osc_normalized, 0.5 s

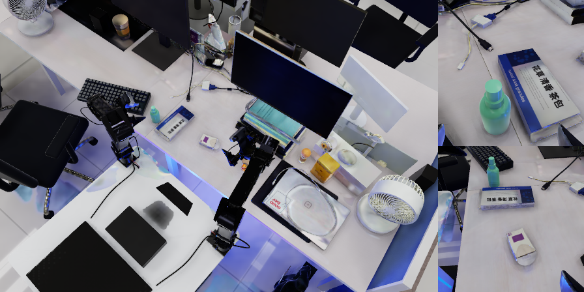R 286 -88 258, 3 90 -44, 100 -4 -1, 86. L 180 380 144, 84 -33 -42, -34 -94 6, 87. Camera -294 -482 1535, 37 29 -88, 66 -75 3

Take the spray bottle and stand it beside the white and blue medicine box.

[0.000, 0.000, 0.000, 0.000, 0.000, 0.000, -1.00, 0.003, -0.001, 0.000, 0.004, 0.000, 0.004, -1.00]
